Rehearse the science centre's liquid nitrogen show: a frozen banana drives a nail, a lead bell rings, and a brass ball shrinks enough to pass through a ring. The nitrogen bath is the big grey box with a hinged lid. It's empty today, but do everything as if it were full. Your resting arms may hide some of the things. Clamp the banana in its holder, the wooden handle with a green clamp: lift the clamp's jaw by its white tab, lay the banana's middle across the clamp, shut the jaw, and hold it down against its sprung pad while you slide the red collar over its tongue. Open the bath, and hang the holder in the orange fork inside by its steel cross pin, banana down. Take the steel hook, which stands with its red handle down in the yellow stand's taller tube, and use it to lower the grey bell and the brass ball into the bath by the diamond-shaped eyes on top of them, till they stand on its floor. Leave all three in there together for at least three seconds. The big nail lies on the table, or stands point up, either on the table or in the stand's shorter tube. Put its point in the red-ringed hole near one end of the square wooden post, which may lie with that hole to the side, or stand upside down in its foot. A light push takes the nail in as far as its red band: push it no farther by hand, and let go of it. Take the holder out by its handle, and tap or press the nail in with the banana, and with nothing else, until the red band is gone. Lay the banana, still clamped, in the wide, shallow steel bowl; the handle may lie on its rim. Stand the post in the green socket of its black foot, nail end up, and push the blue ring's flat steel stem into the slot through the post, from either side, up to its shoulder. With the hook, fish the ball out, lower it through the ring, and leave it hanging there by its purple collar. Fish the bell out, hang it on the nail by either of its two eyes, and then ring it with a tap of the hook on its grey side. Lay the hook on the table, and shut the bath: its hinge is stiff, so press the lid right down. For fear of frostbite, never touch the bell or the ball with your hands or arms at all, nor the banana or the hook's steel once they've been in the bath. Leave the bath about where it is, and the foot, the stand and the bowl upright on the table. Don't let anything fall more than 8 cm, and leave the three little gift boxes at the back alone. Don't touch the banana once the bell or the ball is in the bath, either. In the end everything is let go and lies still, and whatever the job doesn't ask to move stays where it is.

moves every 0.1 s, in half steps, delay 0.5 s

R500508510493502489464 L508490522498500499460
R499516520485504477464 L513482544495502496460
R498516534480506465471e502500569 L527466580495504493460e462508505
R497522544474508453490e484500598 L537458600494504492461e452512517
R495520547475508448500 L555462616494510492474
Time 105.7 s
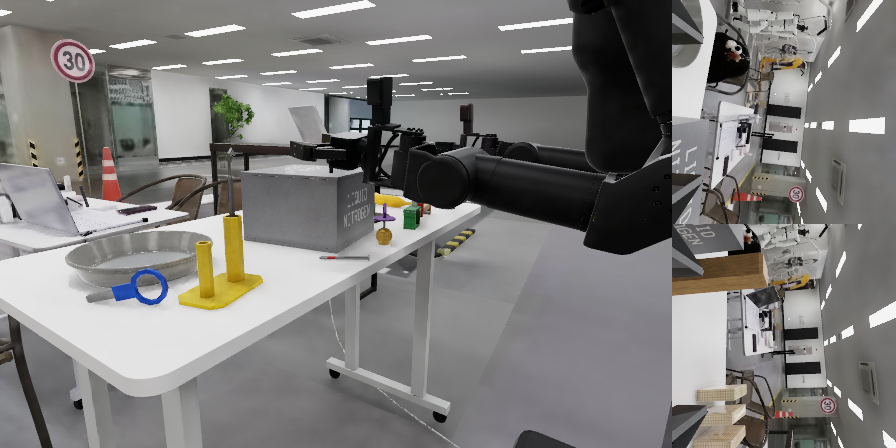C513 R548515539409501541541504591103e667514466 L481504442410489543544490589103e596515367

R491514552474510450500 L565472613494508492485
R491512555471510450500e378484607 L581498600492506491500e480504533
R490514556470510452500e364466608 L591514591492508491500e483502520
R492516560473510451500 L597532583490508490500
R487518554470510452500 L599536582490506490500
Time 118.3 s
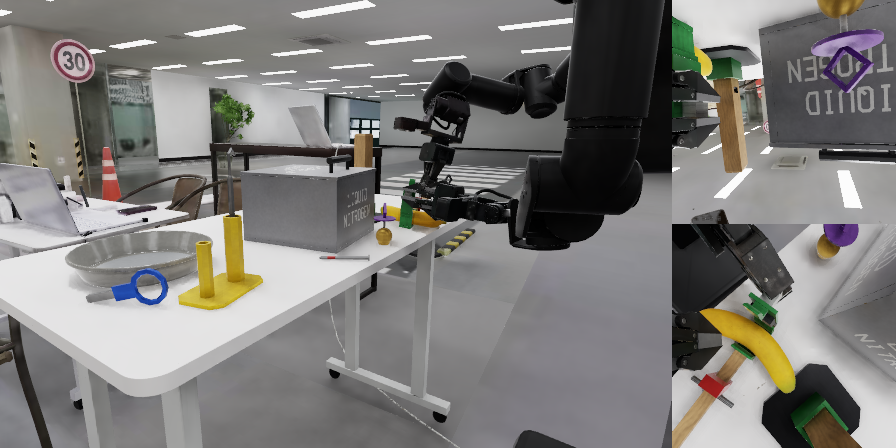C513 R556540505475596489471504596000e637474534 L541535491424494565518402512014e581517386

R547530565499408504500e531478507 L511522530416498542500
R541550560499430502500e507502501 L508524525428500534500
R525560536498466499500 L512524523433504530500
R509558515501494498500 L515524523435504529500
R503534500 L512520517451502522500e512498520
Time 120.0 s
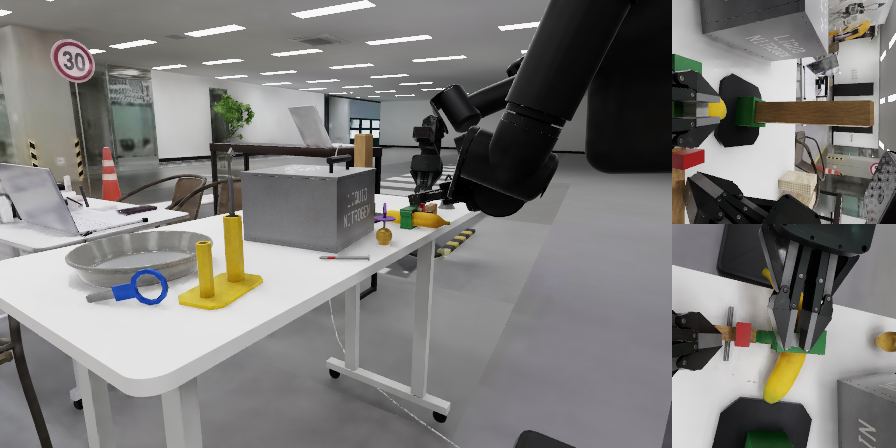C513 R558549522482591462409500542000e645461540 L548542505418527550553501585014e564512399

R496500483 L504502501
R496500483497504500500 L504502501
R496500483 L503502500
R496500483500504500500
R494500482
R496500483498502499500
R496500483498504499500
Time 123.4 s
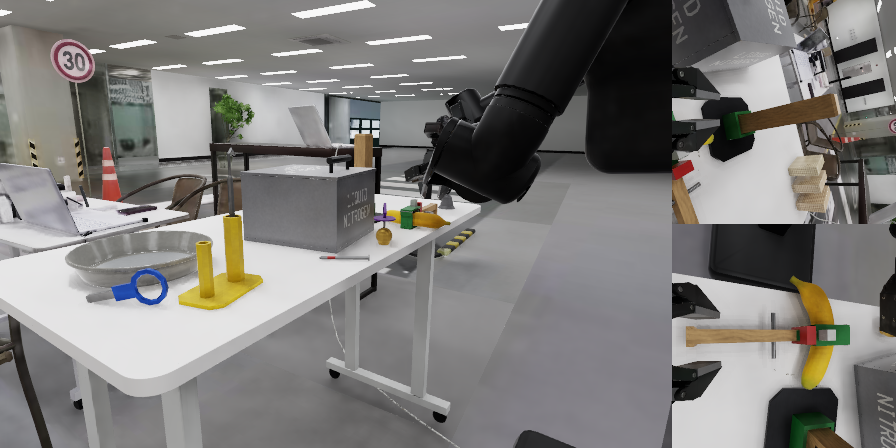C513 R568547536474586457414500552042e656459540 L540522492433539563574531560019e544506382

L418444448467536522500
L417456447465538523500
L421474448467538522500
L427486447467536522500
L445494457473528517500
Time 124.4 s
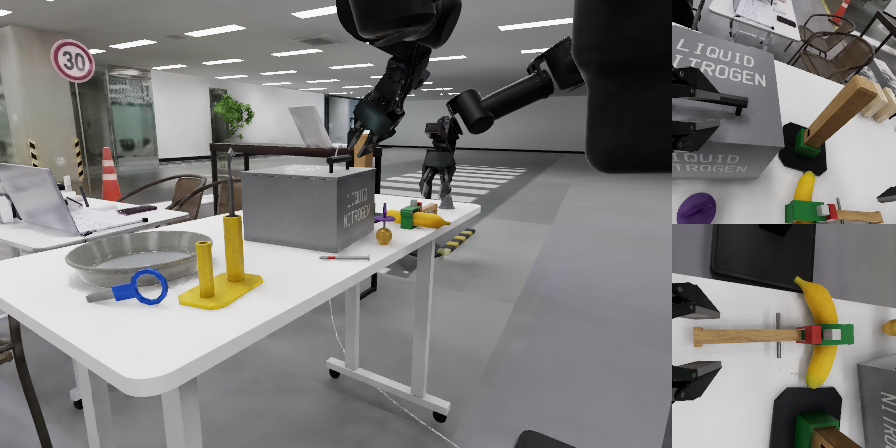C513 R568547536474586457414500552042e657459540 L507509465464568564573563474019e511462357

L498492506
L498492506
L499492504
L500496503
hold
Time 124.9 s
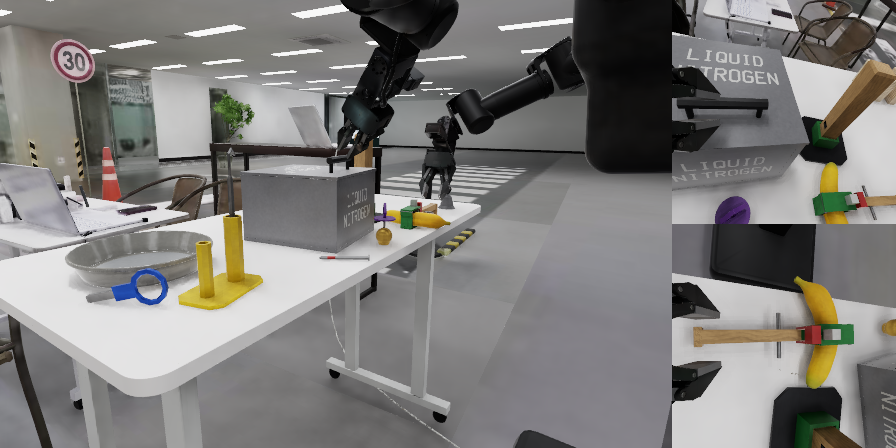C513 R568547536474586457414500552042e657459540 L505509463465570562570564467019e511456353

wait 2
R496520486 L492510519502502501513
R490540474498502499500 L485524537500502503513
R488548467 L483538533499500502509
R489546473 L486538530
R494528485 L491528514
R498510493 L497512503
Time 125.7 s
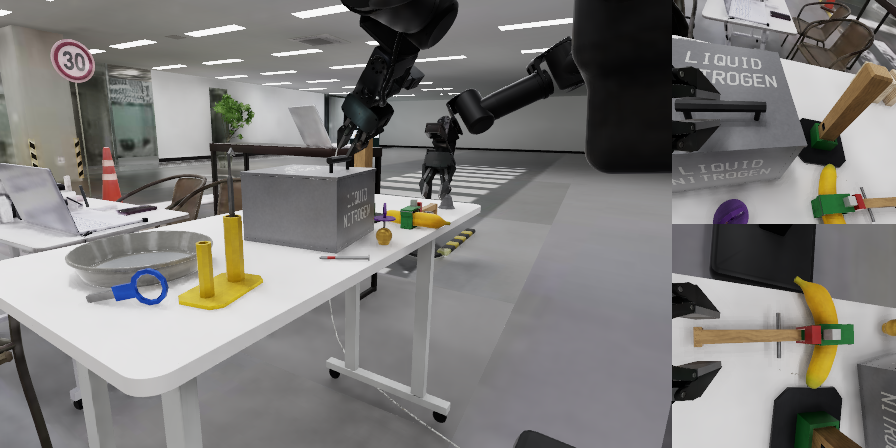C513 R568549535473586457415500552042e655460540 L504509467465569564568565467026e511457355

L498504499
L498504499
L500504497
L500504497
hold
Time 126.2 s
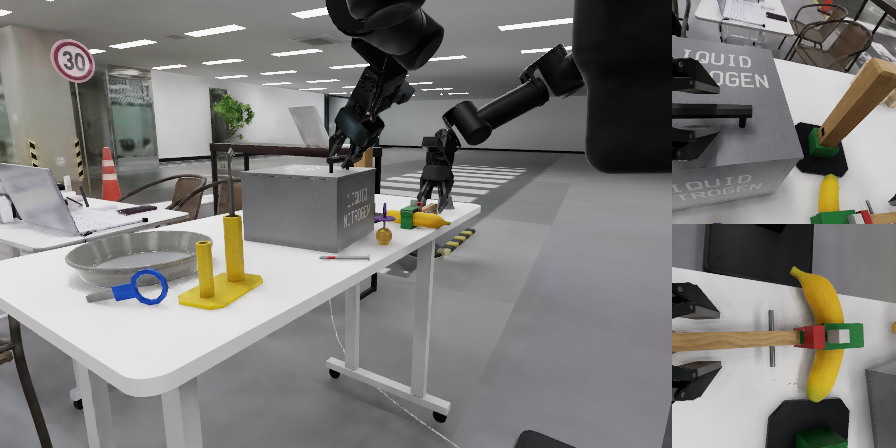C513 R566556531474586457415501553042e653464540 L501515471464569564568566467031e510459360

hold
R500500500500500500466 L501502498498500499475
R500500500500500500466 L500502500498500499475
R500500500500500500477 L500500500500500500484
R500500500500500500492 L500500500500500500493
R500500500500500500492 L500500500500500500493
R500500500500500500492 L500500500500500500493
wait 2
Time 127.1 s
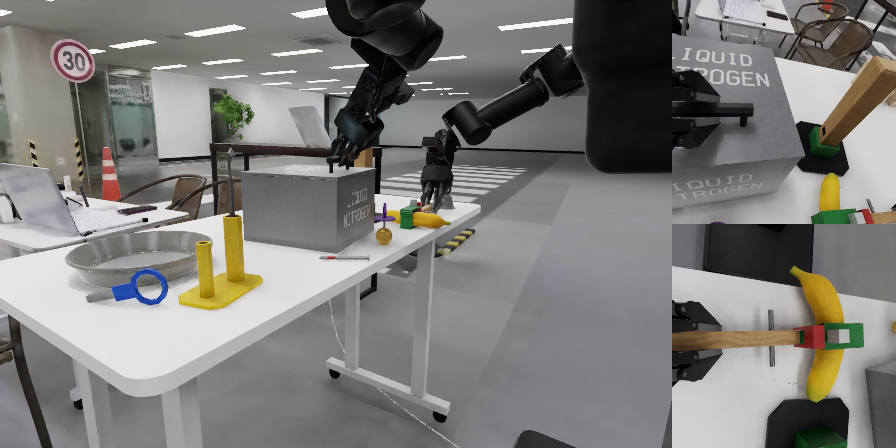C513 R566556531474586457415501553016e653463540 L501515471465569563568565467015e510459360

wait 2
R500476500 L496484502498500496490
R500454500 L495468503496500492490
R502420504 L486444507495500488490
R504400508 L480426512493500486490
R504382517 L465410520494498485490
R508376519 L456400526496498483490
R506396518 L442398533496498483490
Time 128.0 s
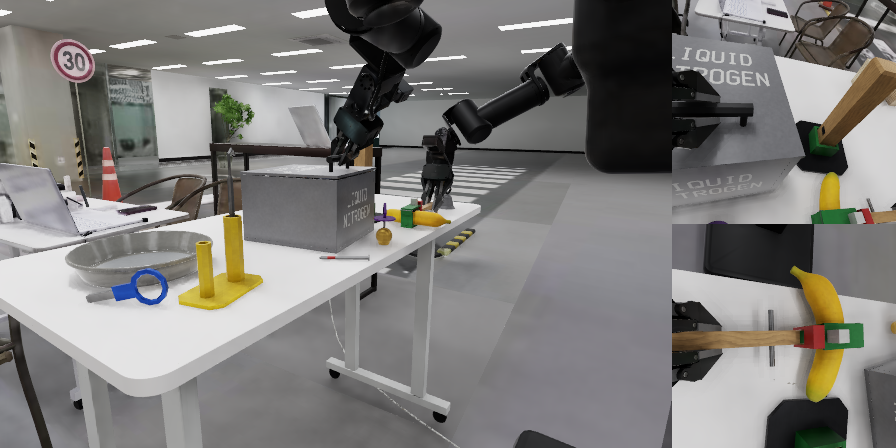C513 R567550531475586457415501553016e655460540 L501512471469573561571561465015e509455361

R505420512 L431400536496498486490
R503460505 L422408542497498487490
R499484502 L419418542496498486490
L414434541494498485490
L414446541493498486490e501476574
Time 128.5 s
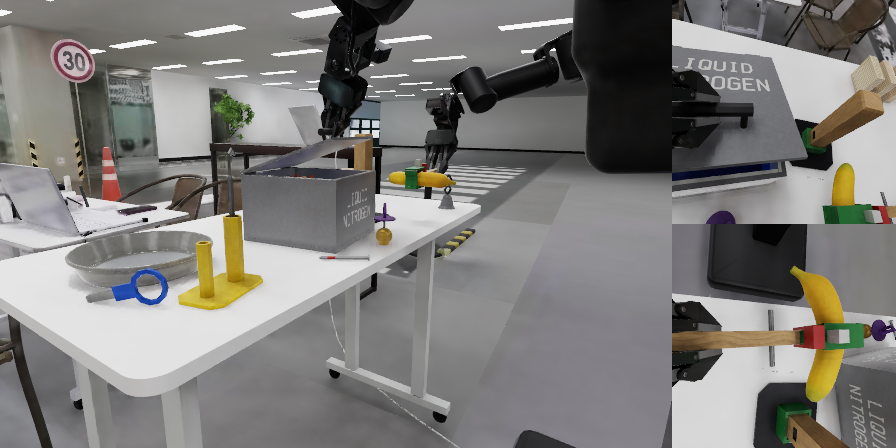C513 R568526534474586457415501553016e662452541 L495496474483583553581543460015e507446366

L429462532495496491490e503486565
L446476525496496492490
L469486513
L483492504
L494496501
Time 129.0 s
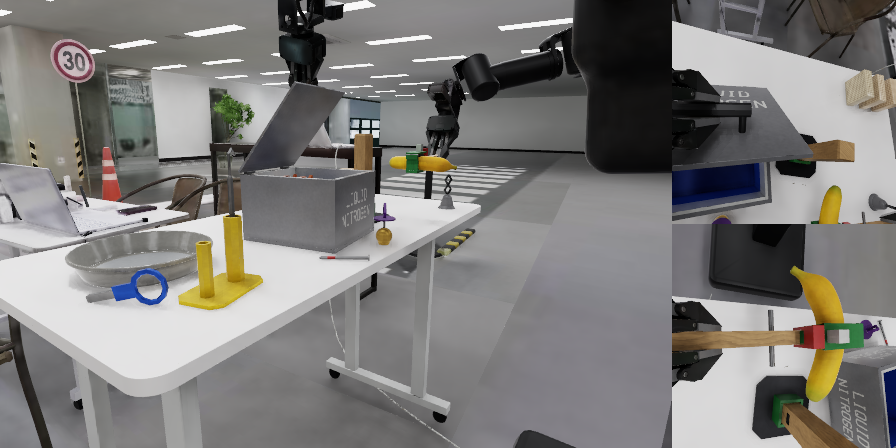C513 R569521535474586457415501553016e664450541 L476479484498588547587524457015e506436379

L494496501
L494496501
L494496501
L496496499
L497496500
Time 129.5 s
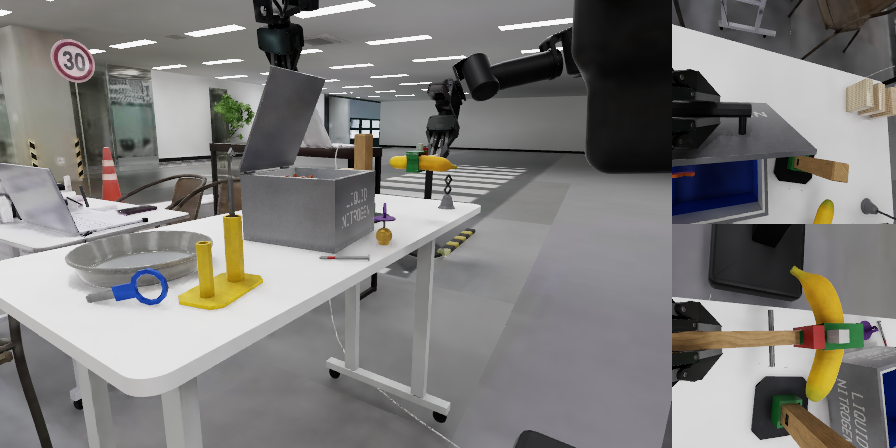C513 R569521535474586457415501553016e664450541 L471477486501589545588521457015e506434387

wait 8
L502498501501500498514
L502498501501500498510
L503502500500502500508
L507514498
L506512499
L503508500
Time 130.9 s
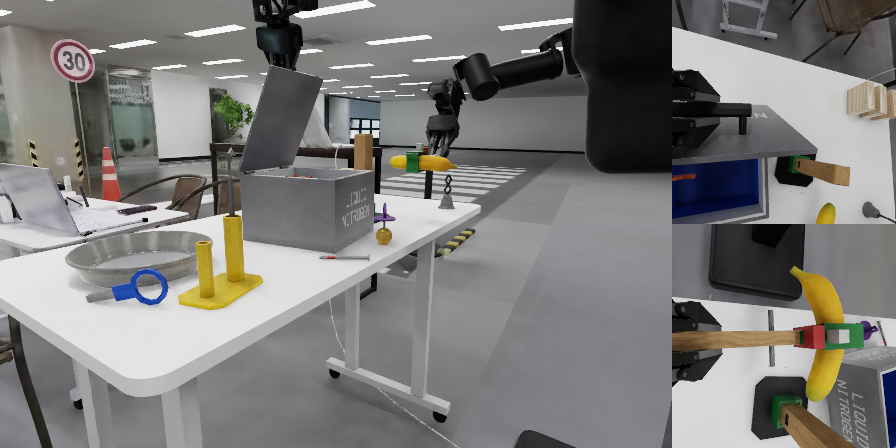C513 R569521535474586457415501553016e664450541 L470476486500589546588522458016e506434387

L503486490
L501466480
L500436469
L502418460502498504500
L525444469507496529500
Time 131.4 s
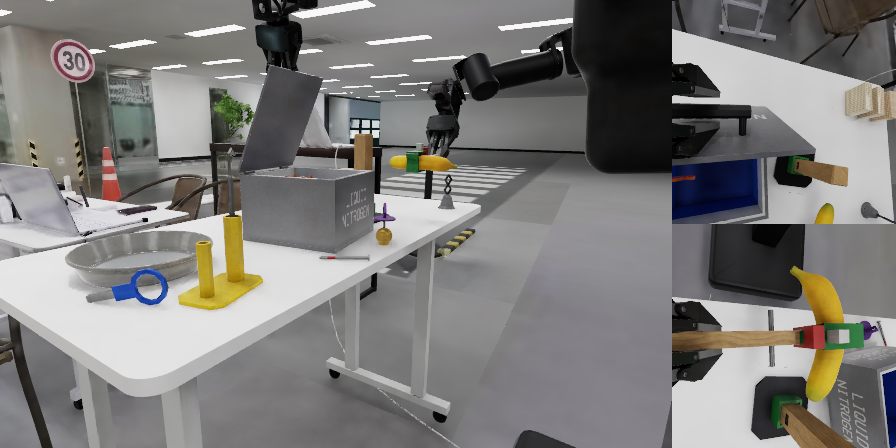C513 R569521535474586457415501553016e664450541 L470476486500589546588522458024e506433386

L551480482512494554500
L577504488510496563500
L578506487510496563500
L556542495509500546500
L533578501506500531500
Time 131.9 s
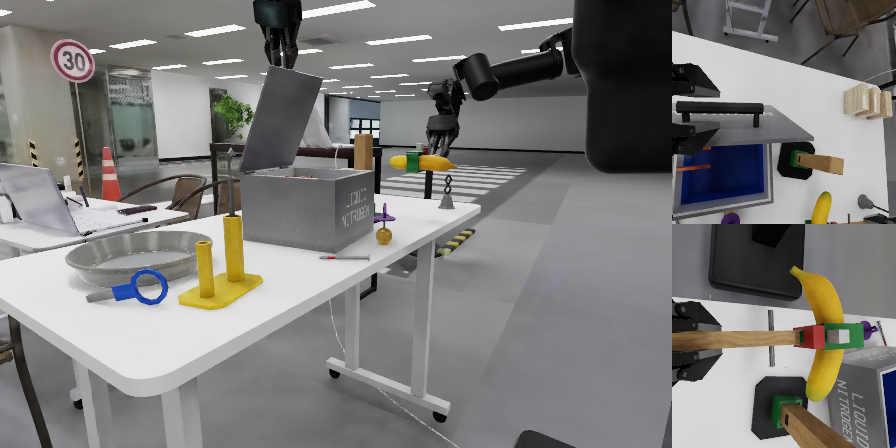C513 R569521535474586457415501553016e664450541 L472463478485586548586536462024e506431379

L487582510500498513500
L464560525
R488486483498506499490 L421516533
R475472464497512497490 L402478543
R454450436493518496490 L391466544
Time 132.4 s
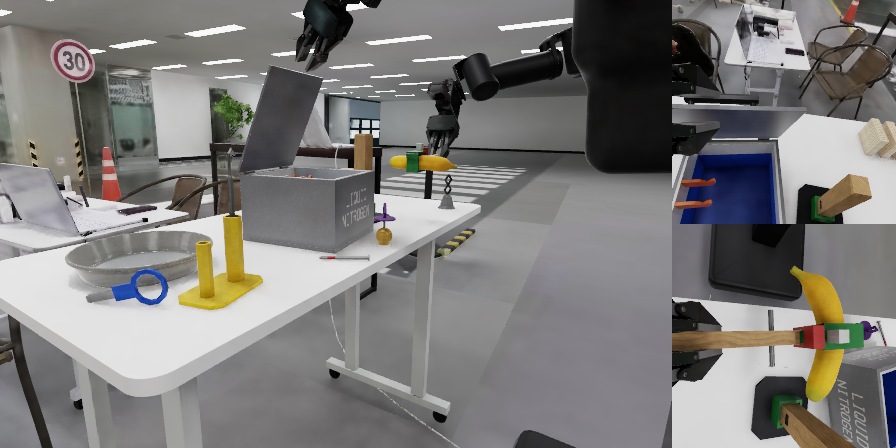C513 R569521535474586457415501553016e664449541 L483472478449568554564571470024e506436374

R442440416491524495490 L396476544
R431442401491526495490 L418490533
R429452397489528494490 L436496525
R427466393488530493490 L478482498
R425476394488530493490e398546491 L513464475
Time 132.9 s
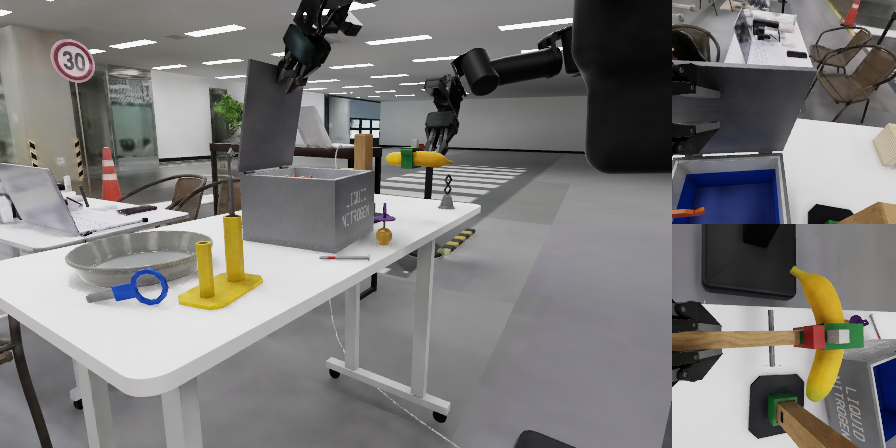C513 R563515526472585456423507563016e659449542 L464473488451569553564570468024e506438379

R425488394488532493490e393562479 L559444473504506508500
R424494391485532493490 L586434478507512516500
R428512396485532493490 L610452480508516522500
R428530396485532493490 L620472477508518525500e502516457
R447536420488526493490 L626496467506518521500e500526459
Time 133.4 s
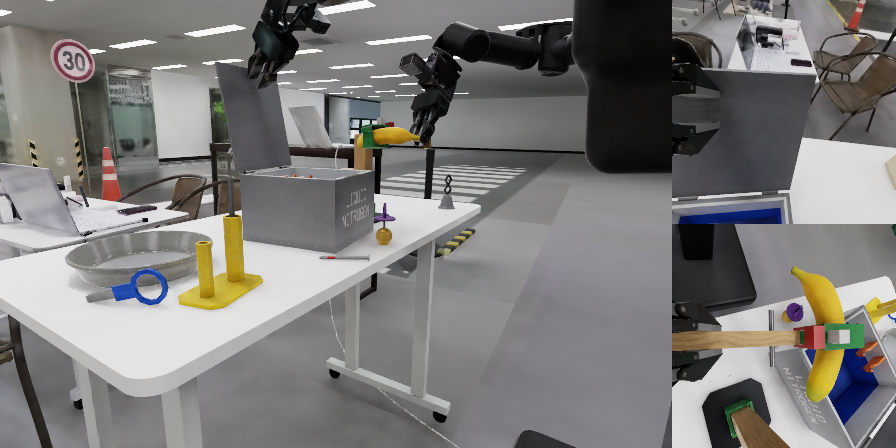C513 R547506503466584457443517580016e642452541 L456470489450569552564570469024e506436381

R462534440491518492490 L623510454506516518500
R482520472495508496490 L620510452506514518500
R496510489 L623506454506514518500
L624510460506516518500
L605512470506522515500
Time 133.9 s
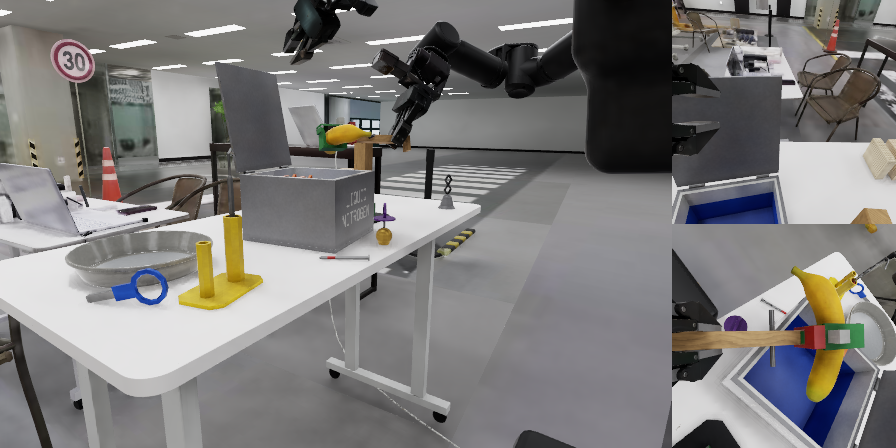C513 R530509477459581458468530590016e622464534 L481461482445555562546582468024e506436372

L572512479503508513500
L555550481503502513500e501428555
L558576480506502518500e496454577
L561618473508506519500e493506577
L565654465505508519500e494552570
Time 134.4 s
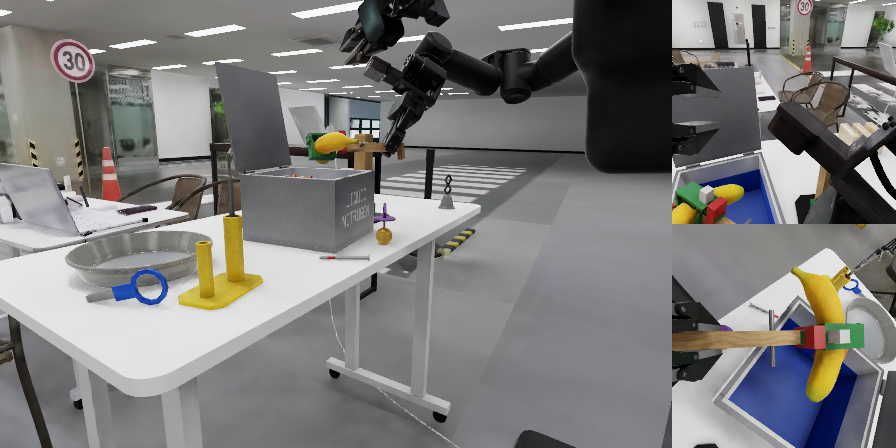C513 R528511474458581458471532590016e618467531 L512464471448543574528590467024e506438369

L560678462503510518500e496580561
L553692461500510516500e500596550
L543670463495508509500e503580537
L527622470490506502500
L505544494
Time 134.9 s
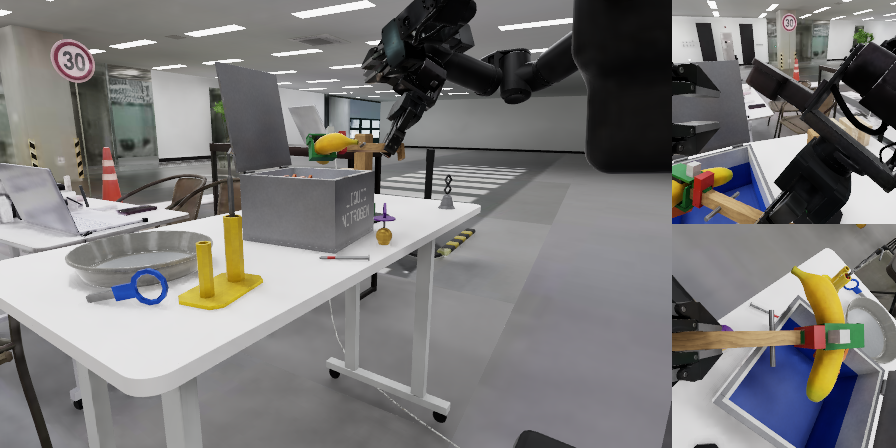C513 R528512474458581458471532590016e618467531 L519478470446533578517594472024e506439375

L502520494
hold
hold
hold
L492502516499500502516
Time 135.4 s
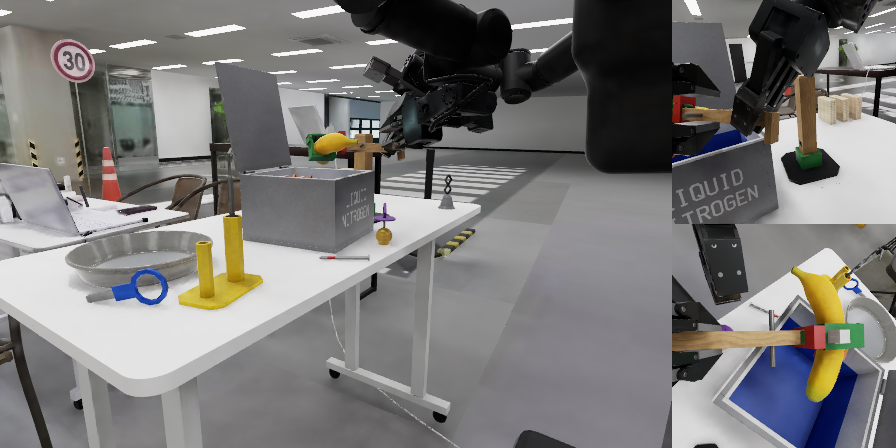C513 R528512474458581458472532590016e618467531 L525506465448530580509595470024e506450382

L483506530499498504516
L474506541501498506511
L473512542e501462537
L475510534e502458533
L476506526
L486502514
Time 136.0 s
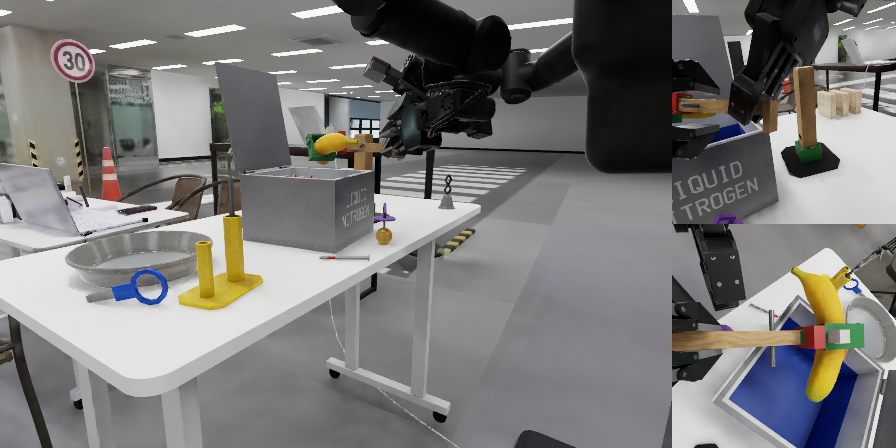C513 R528512474458581458472532590016e618467531 L524506467448530580508595470037e506449384

L495500503
hold
hold
hold
L500498500500500500467
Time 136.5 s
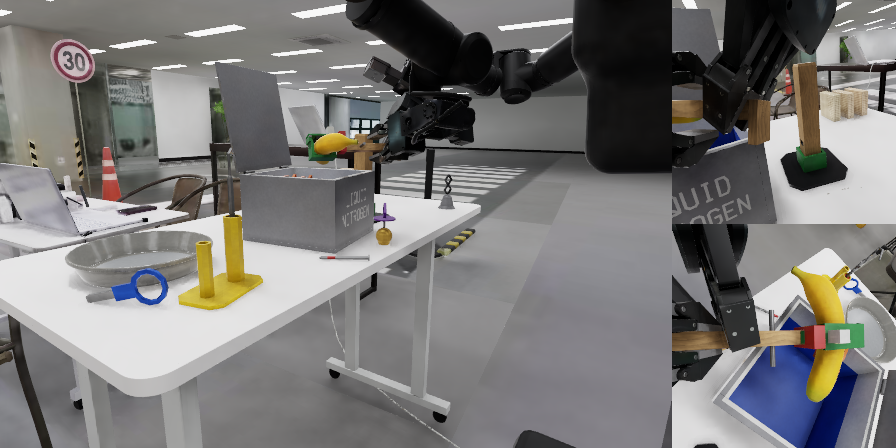C513 R528512474458581458472532590016e618467531 L519509475447529580507595470040e506445390

L500498500500500500467
L499500502500500500478
L500500500500500500491
L500500500500500500491
L500500500500500500491
hold
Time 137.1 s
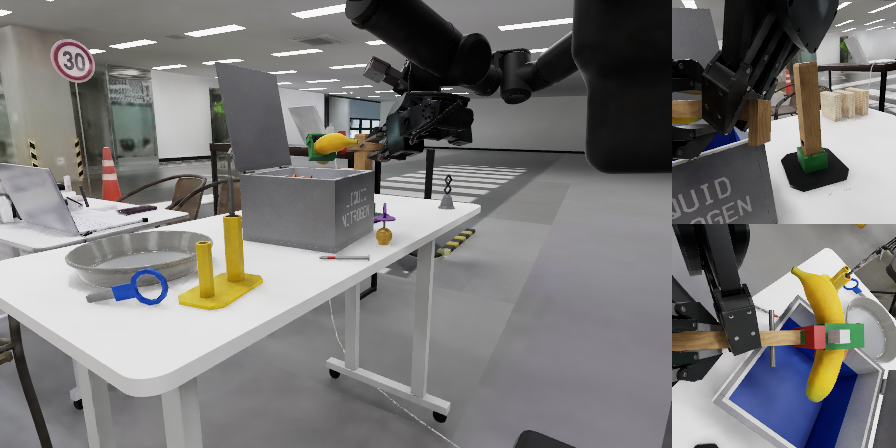C513 R528512474458581458472532590016e618467531 L519509475447529580507595470016e507444391

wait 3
R500500500500500500521
R500500500500500500521
R500500500500500500517
R500500500500500500505
hold
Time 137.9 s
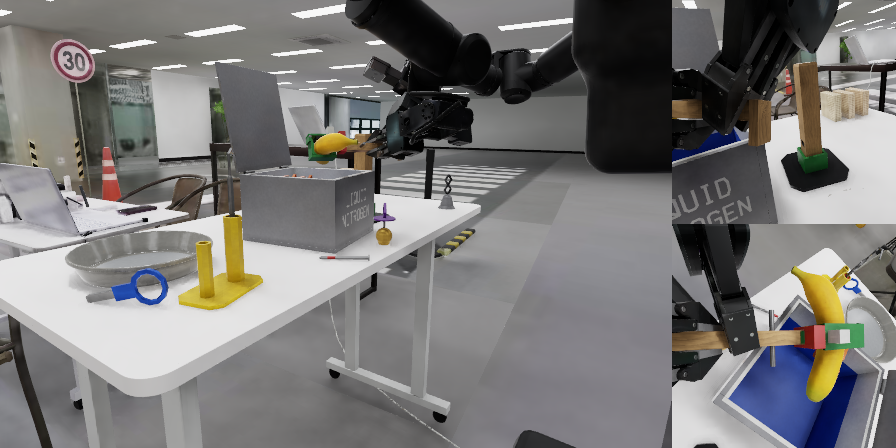C513 R528512474458581458472532590016e618467531 L519509475447529580507595470016e507444391

hold
hold
R509482508
R517466517
R526446532
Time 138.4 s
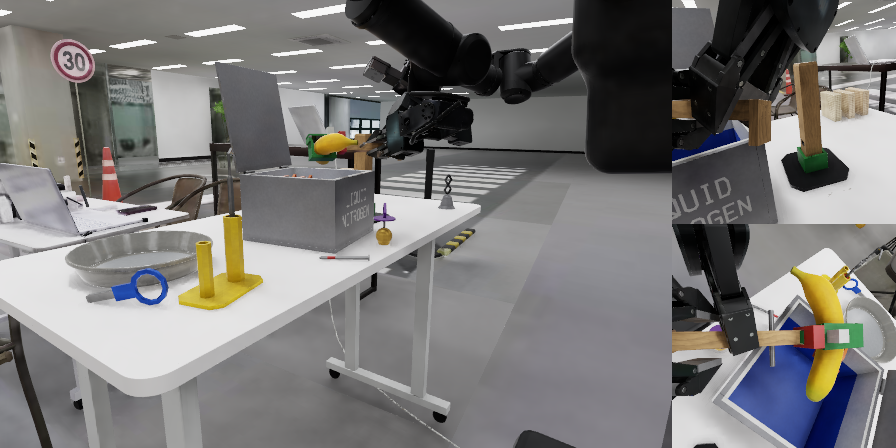C513 R527512474458581458472532590036e619466532 L519509475447529580507595470016e507444391

R533436538 Le502482510
R557454557 L490482502509494492490e499482492
R581478572 L479462503517488486490
R577496561 L468442504532478474490
R558500546 L464430506541472466490
R532502521 L458432504543470463490
R511502509e516482506 L455436504543470463490
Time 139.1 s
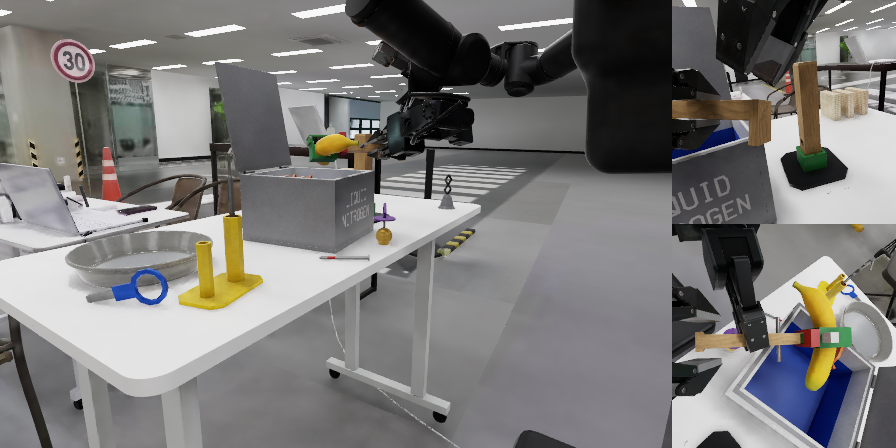C513 R538500483458580458471533590036e628461537 L518507475446528579511596474016e506443388

Re506480505 L455450504545468462490e504542451
L454458506546468463490e507550464
L456470503545468462490
L453470503545468462490
L455472504543468460490
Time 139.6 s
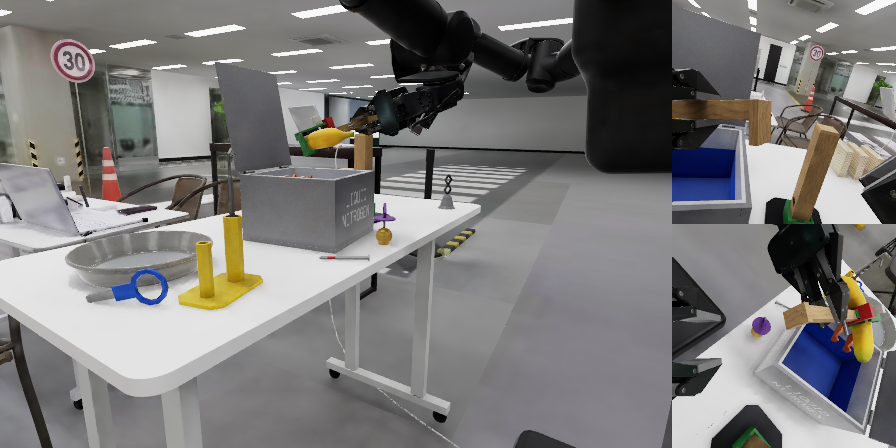C513 R548499491458580458472533590036e640459541 L508491476434519573541590514016e506446376

L453474503543468460490
L455482504545468462490e510548500
Re503484503 L456494503543468463490e512556505
Re505484504 L459510502543470460490
L459516502542470462490
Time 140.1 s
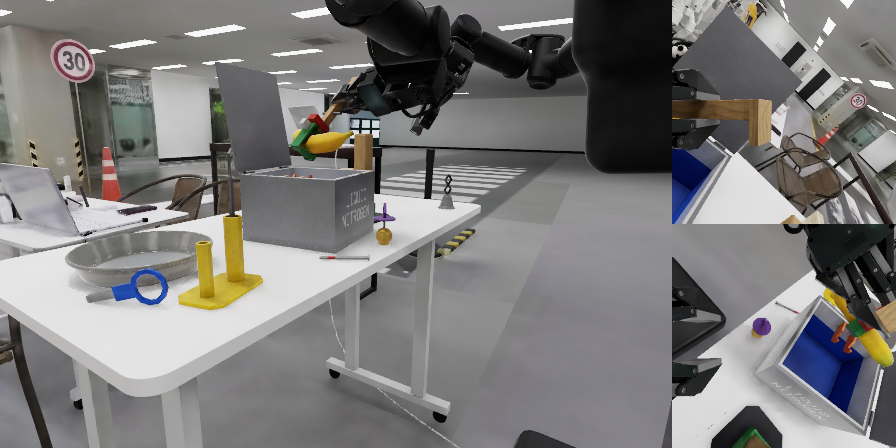C513 R548499491458581458472532590036e641457541 L496482478421517560557557559016e507456370

L467518502531474469490
L477516502525482476490
L489508501513490487490
L497506500504496495490
Le503510503
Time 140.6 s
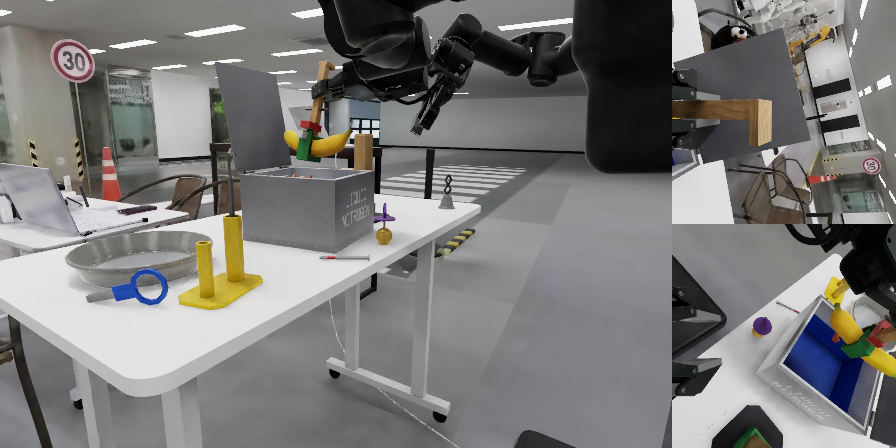C513 R548499491458581458472532590036e641455541 L486481478414522546550515586016e509464371

hold
hold
hold
hold
hold
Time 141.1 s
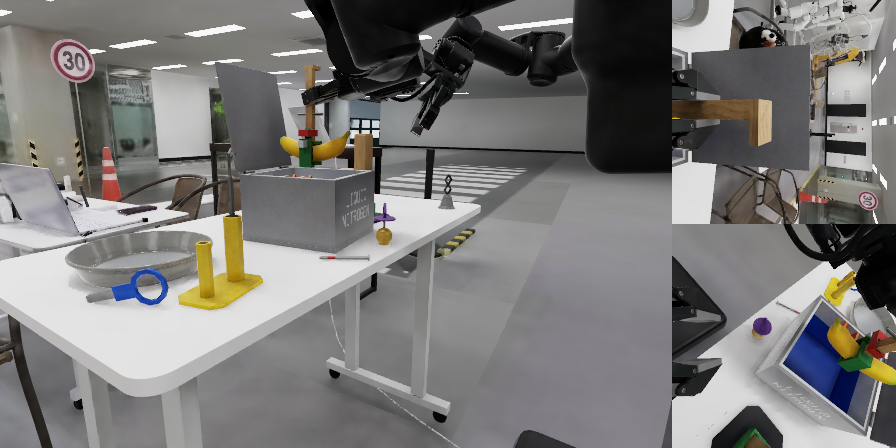C513 R548500491458581458472532590036e641455541 L483483479413526542543501590016e511469373

hold
L502516501500498497490
L502534504
L502564501
L503586500
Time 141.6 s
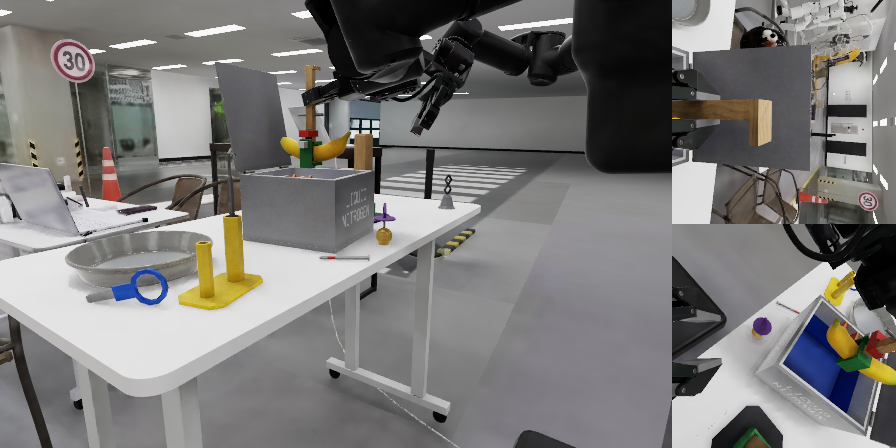C513 R548499491458581458472532590036e641455541 L484483479413526542543500590016e512471373

L504606498
L503614500e537564497
L494592482e532552480
L488566464
L480528458
L480514458
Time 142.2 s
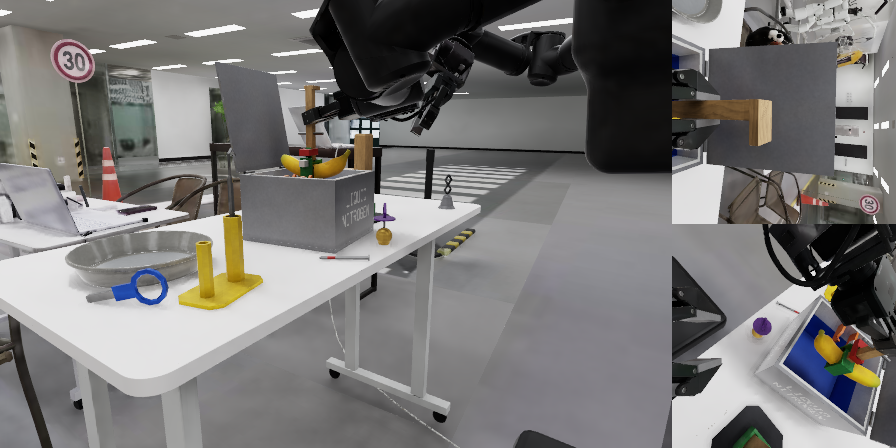C513 R548499491458581458472532590036e641455541 L483498480413526541543499591016e514476372

L482506459
L483508460
L491522477e513510475
L498534490e517522488
L501528496
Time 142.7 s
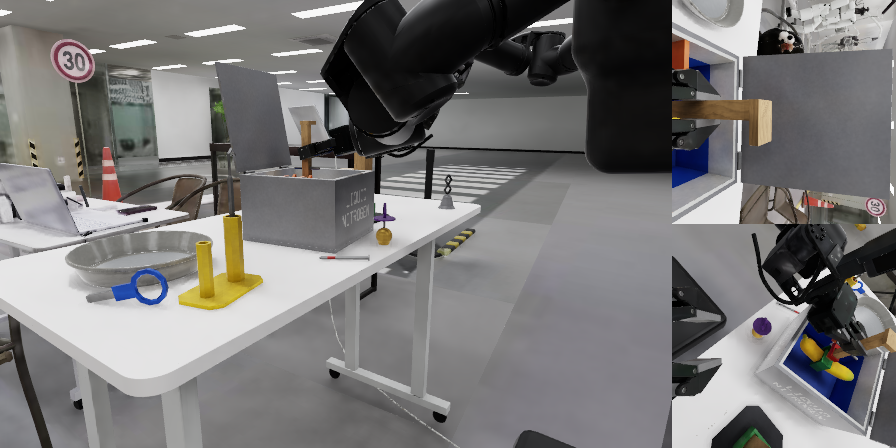C513 R548499491458581458472532590036e641455541 L480512471413527541542500591016e519483366

L500510497
hold
hold
L502502501500502500519
L502502501500502500519
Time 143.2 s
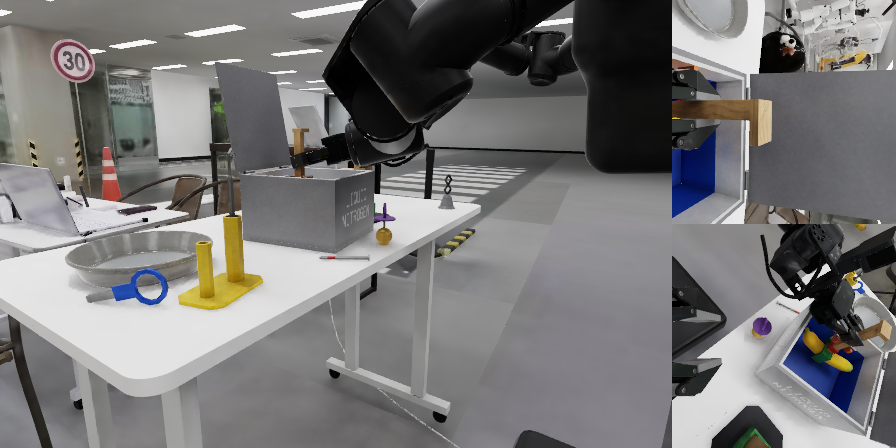C513 R548499491458581458472532590036e641455541 L478517467413527541542500591016e520483361

L501502498498500499515
hold
hold
hold
hold
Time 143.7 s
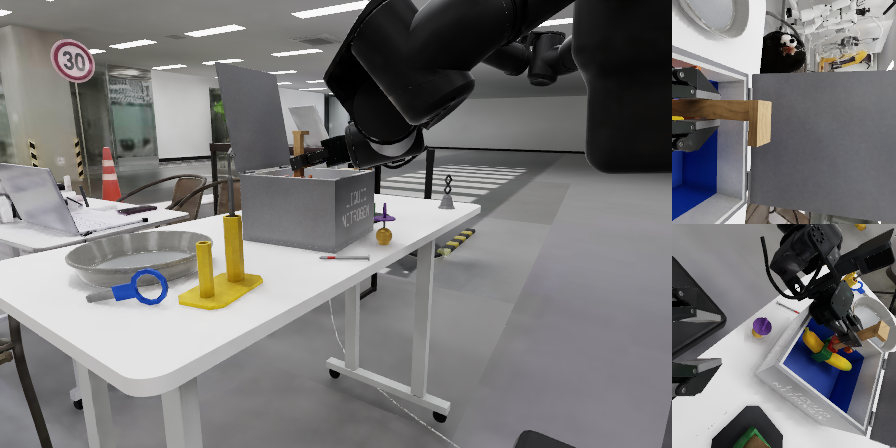C513 R548499491458581458472532590036e641455541 L478517467413527542543500590030e521484361

L518492491
L537488484
L560482474
L571478468
L538454451494518492500
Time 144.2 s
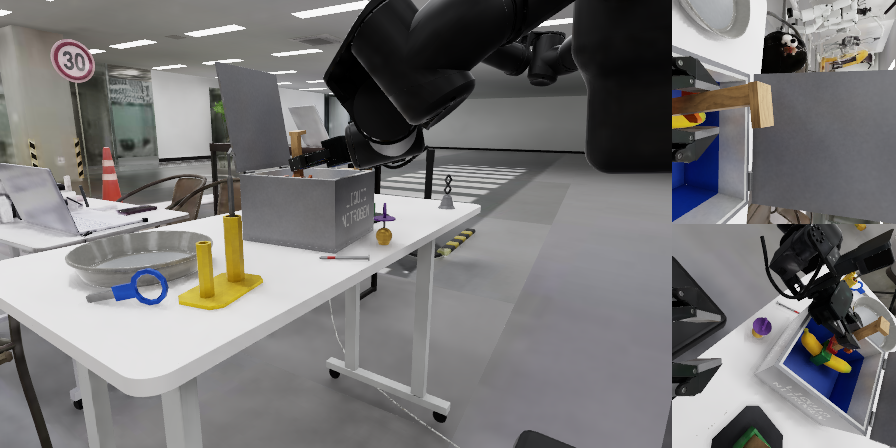C513 R548499491458581458472532590036e641455541 L478516467413528541543500590034e521484360

L504434436487534484500e498398379
L462440404490526490500e518380365
L454468389495518493500
L450500375492514494500
L450502375491514495500
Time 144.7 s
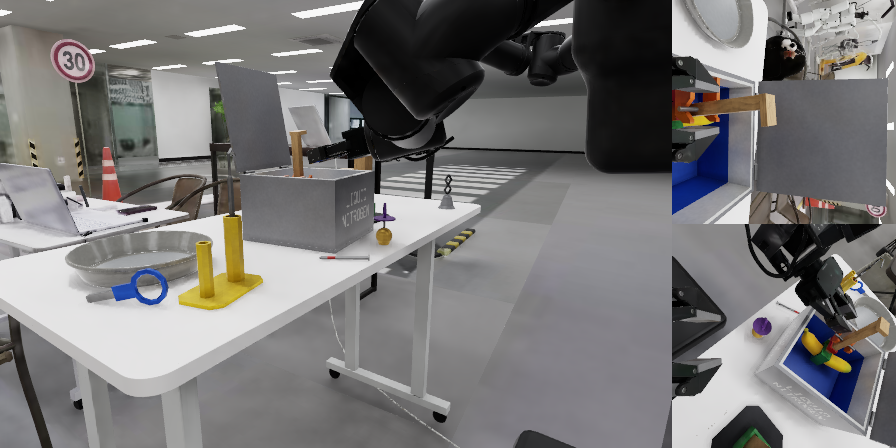C513 R548499491458581458472532590036e641455541 L490510458419534548551501586034e523474348

L450504375491512495500
L448506374492510494500
L448508374491512492500
L447510373489512494500
L450530381488516493500
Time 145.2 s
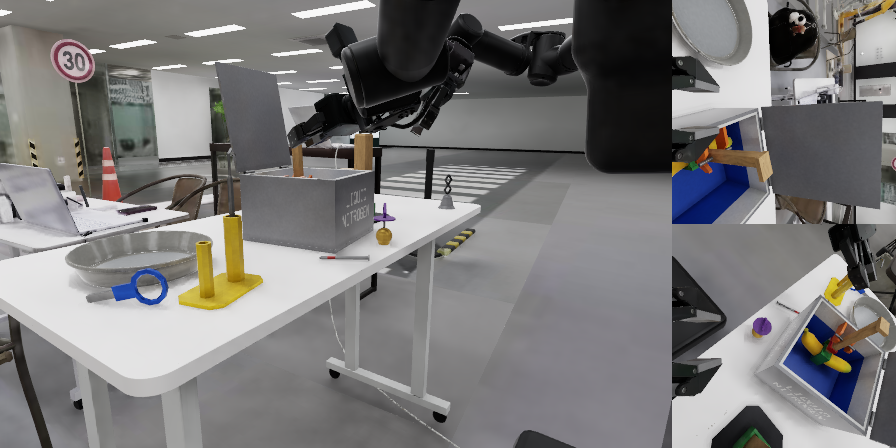C513 R548499491458581458472532590036e641455541 L480504433431541559565501576034e530449324

L456554391488522490500e502476504
L469564425488520490500e484502510
L482564456489518491500
L495536488497510495500
L494512492
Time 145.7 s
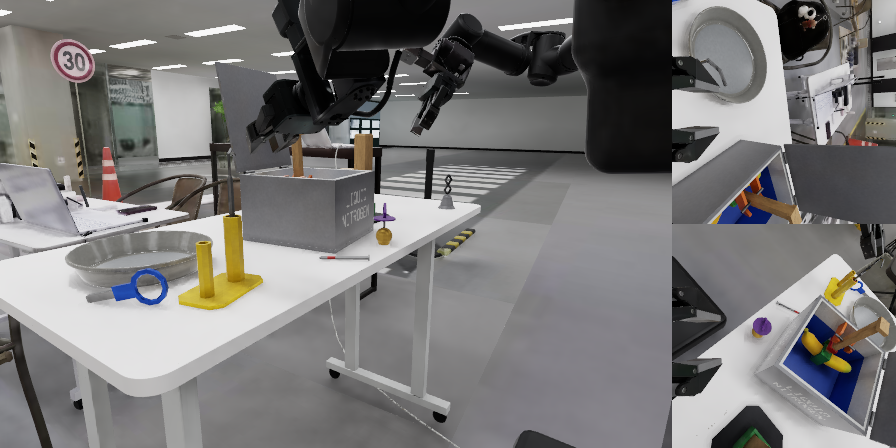C513 R548499491458581458472532590036e641455541 L468508402446551567578501563034e541430315

hold
hold
hold
hold
hold
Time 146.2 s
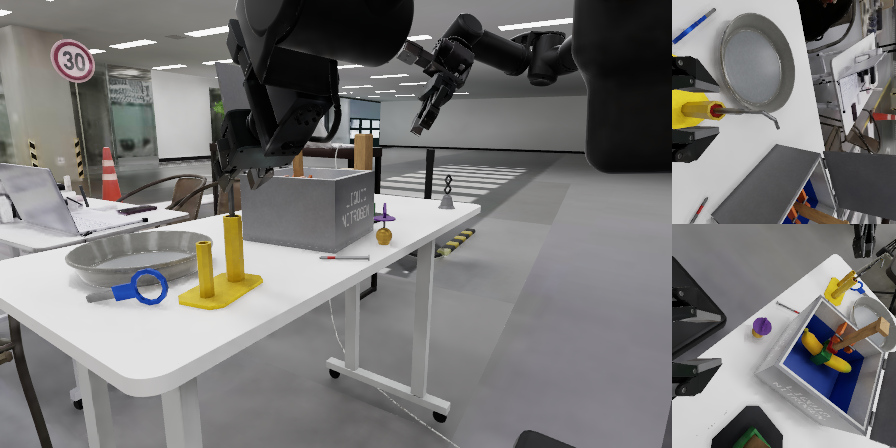C513 R548499491458581458472532590036e641455541 L464517394455557569584500555034e539431316

hold
L493508515
L486514530497502500500
L480520540
L474522541
L478520536
L481516529
L487506515
L495498506
L497496500
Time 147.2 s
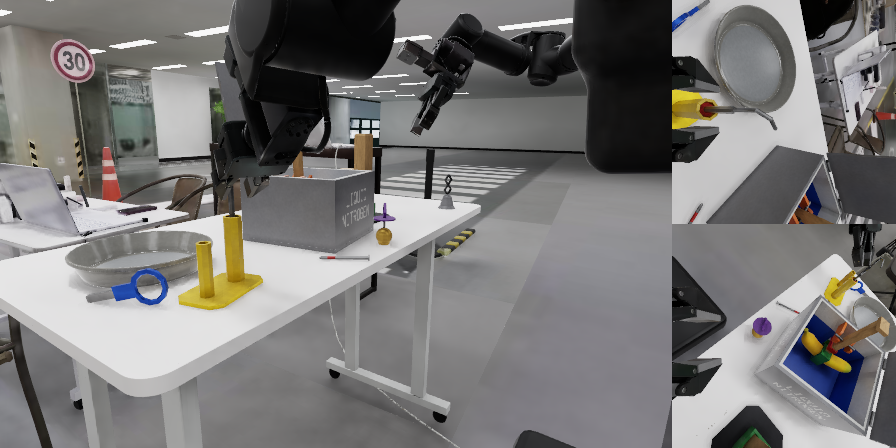C513 R548499491458581458472532590036e641455541 L461523400456558568584500554034e536436318

L497496500
hold
hold
L500498500502500501466
L500498500500500500466
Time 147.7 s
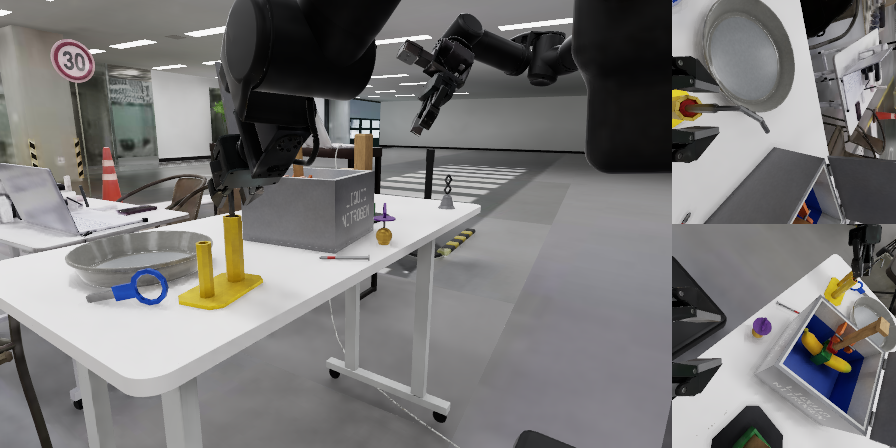C513 R548499491458581458472532590036e641455541 L459525404456558568584500554034e533441319

L501502498500500500478
L500502500500500500493
L500500500500500500492
L500500500500500500492
hold
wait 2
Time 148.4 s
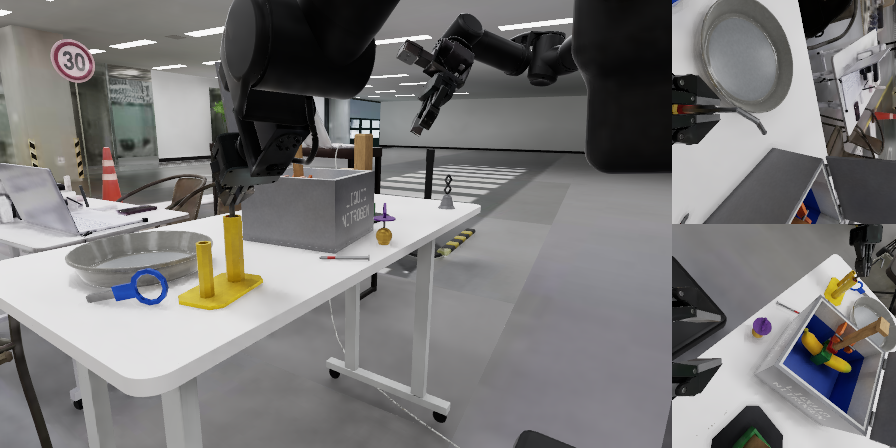C513 R548499491458581458472532590036e641455541 L458524404455558568584501554009e534440319

hold
L500474500
L500446500
R503476503511494506500 L497416500
R503454505521488512500 L497404503
R504418511536480522500 L497400503
R507398514545474527500 L497398503
R506394515550470531500 L505398512503498497492
R509404515551470532500e515432504 L513396521506498492492
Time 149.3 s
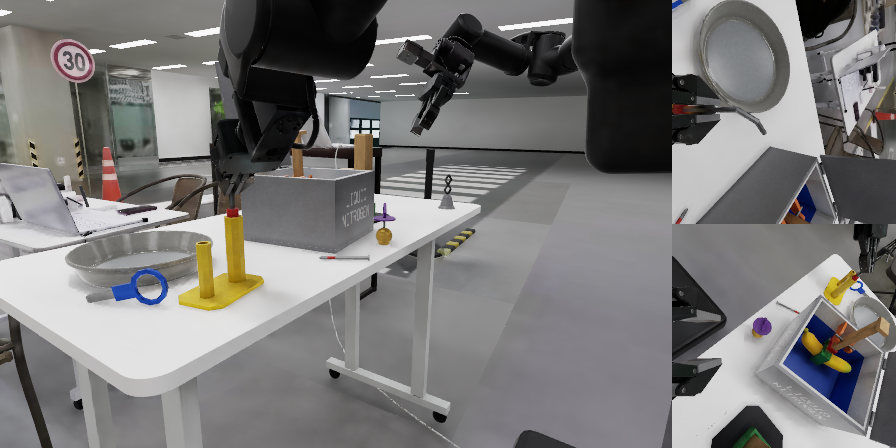C513 R549497491458582461468527591036e641452542 L459514403456559568584500555009e537434318

R511422515550470531500e533442504 L547434559517494473492
R516440521553470531500 L574474590525488454492
R523466522551470529500 L594498606527490445492
R526482522550470531500 L591494604529490446492
R530498520550470528500 L591496604529488446492
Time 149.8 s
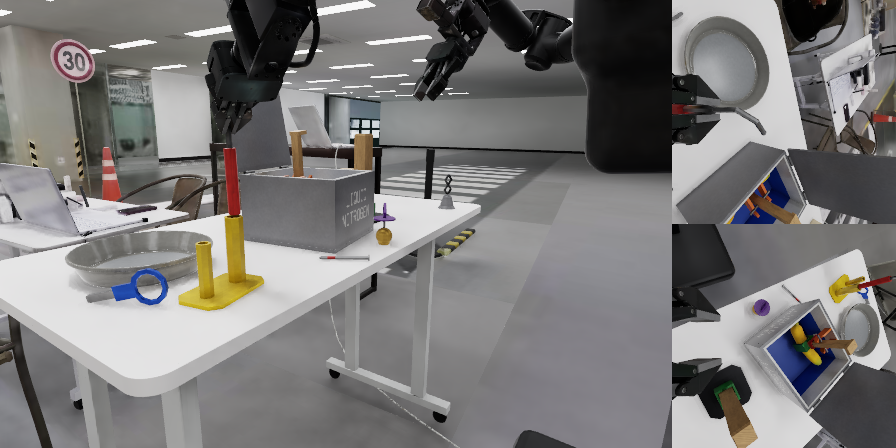C513 R550476495446582480448486584036e643443543 L460492404457559568583496556009e541426316

R535510521549470525500 L592498602527488445492
R535514521549470522500 L592498602527488445492
R535518524547472521500 L592500599527488445492
R535522524546472523500 L596502600529488443492
R535526526546474523500 L596502600527488442492
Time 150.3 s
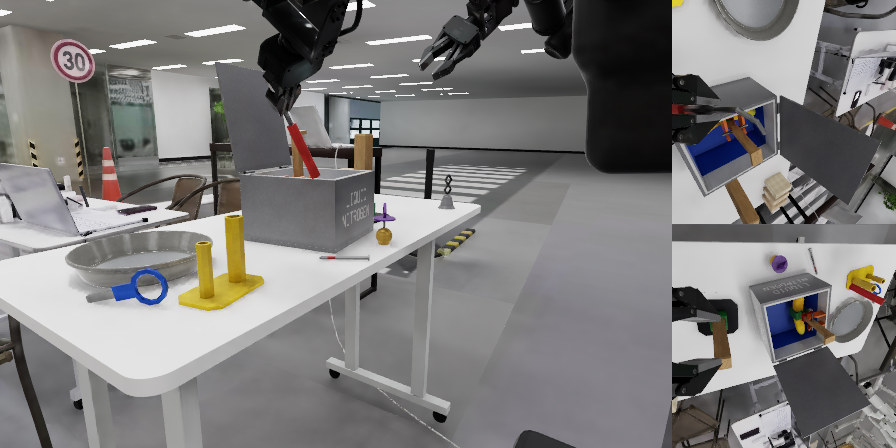C513 R554466502426567500442436550036e661437541 L481490428476557578560446559009e537431318

R530528527545474521500 L597504599527490442492
R524530528545474521500 L597502599529488443492
R520534527545476524500 L597502599529488443492
R519540521545474524500 L600502598527490442492e497642573
R517544517543474523500 L597502599527488442492e521662585
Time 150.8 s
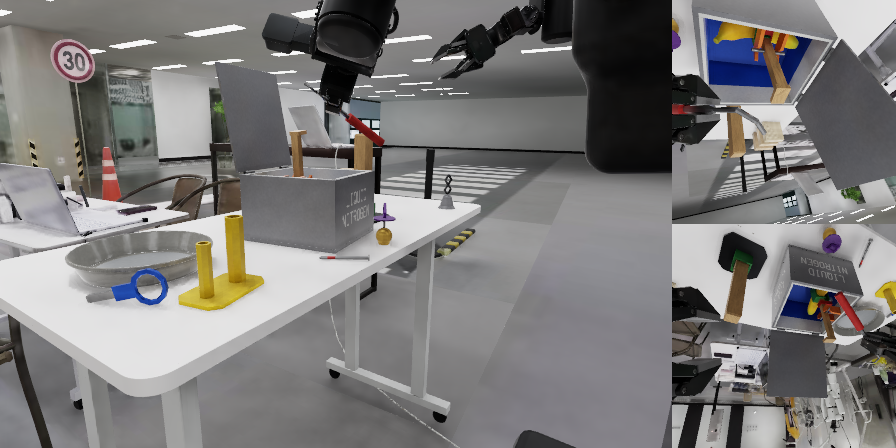C513 R561465507409541503459409491036e692438529 L505489456492542590511410543009e529449326

R514546517543476523500 L594498596530486439492
R511540515534480518500 L597498596528488440492
R507532511525486513500 L594500596527488442492e594642609
R502516507512494507500 L575502575521492455492e602616587
R502510501 L553504555516492464492
